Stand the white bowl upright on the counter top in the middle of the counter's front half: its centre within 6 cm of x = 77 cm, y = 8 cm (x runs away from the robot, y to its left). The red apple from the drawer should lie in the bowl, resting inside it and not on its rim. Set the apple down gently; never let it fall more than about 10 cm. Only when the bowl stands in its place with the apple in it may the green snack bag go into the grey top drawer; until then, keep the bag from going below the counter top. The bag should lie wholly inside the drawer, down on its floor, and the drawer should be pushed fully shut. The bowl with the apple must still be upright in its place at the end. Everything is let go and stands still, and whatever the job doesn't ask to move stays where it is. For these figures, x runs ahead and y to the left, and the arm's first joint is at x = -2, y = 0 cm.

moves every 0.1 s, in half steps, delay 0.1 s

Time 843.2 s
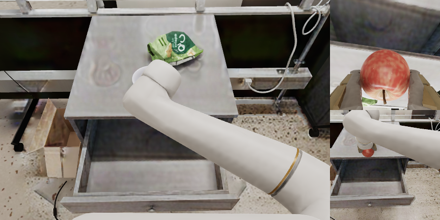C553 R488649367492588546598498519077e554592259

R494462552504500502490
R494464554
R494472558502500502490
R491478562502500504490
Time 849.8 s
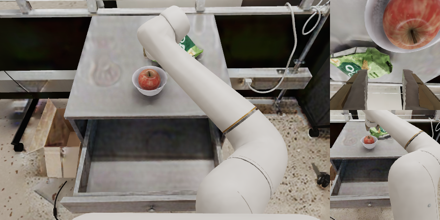C553 R493642418491581558599500515056e538609293

R521514536504502500500
R516510521
R515508517
R515506519502502500500
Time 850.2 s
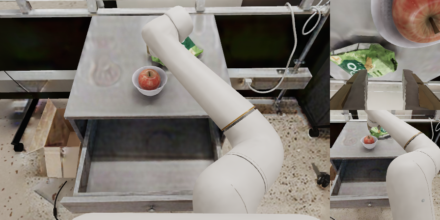C553 R495643424491580560599500514056e537611295

R513510519
R511508515
R511506513
R509508511
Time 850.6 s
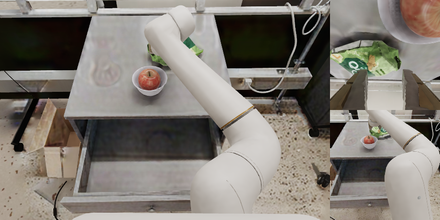C553 R497644427492579560599500513056e536613297

R509508511502502500500
R507508511
R509506509
R510504507
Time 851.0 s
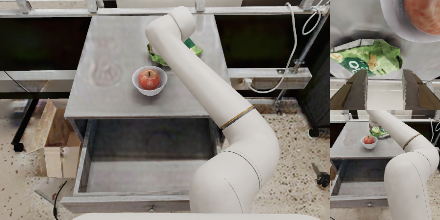C553 R498644428492579561599501512056e536614298

R508504505
R506504502
R504504500
R504504500
R504504500
R504502500
R504502500
R504502500
R504502500
R504502500
R504502500
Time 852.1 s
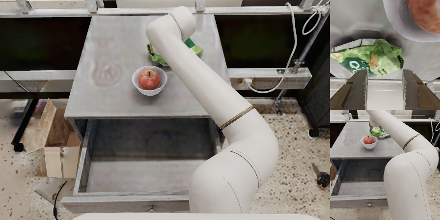C553 R498645429492579561599500512056e536614298

R504502502
R504500502
hold
hold
hold
